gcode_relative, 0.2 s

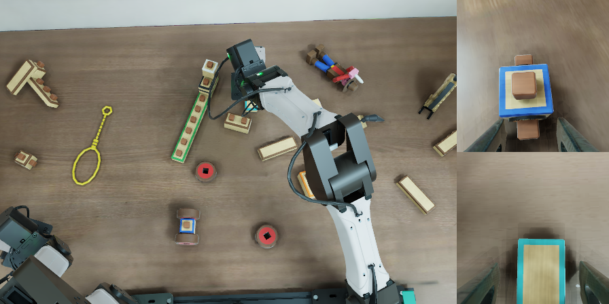R 539 -45 21, 51 -1 -86, -3 -100 0, 54. L 158 503 20, 20 69 -70, 96 -28 0, 35. Camera 29 31 896, 35 -1 -94, -3 -100 0

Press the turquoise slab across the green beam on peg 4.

T1 G91 G1 X0.0 Y0.0 Z0.0 A0.0 B0.0 C0.0 S53.6
T2 G91 G1 X0.2 Y0.3 Z0.4 A0.0 B0.0 C0.0 S34.5
